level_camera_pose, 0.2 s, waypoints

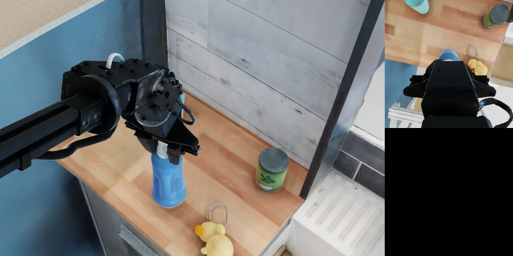R -35 468 350, 9 98 19, 89 0 -45, 23. Camera 610, 0 77 63, 100 0 0
R491617338509598519589500455023

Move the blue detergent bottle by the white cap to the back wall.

R491616338510598518589500454008
